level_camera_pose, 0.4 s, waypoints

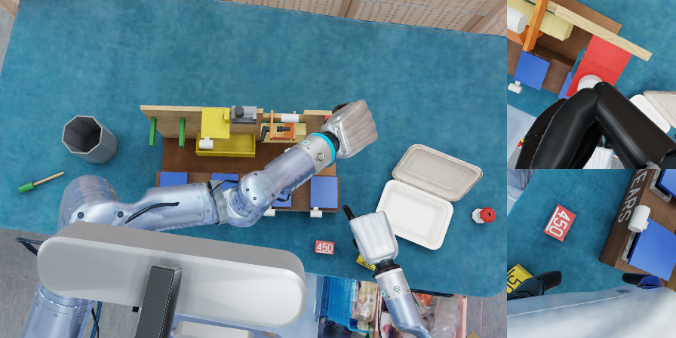R 231 1024 45, -37 91 19, -35 -32 88, 70, tips -21 82 131, -34 136 146, -35 76 91, -47 74 74, -60 69 60. L 171 825 209, 1 100 0, 91 -1 40, 43, tips 10 91 125, 30 122 148, 31 83 91, 43 85 73, 56 79 58. Camera 1107, 0 98 17, 100 0 0
R558756261463591519465468588070t500500500i500500500m500500500r500500500l500500500 L543706302501600500591499540043t500500500i500500500m500500500r500500500l500500500

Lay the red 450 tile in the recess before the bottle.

R555759254486596525435472571069t500501499i500499500 L543706302501600500591499540049
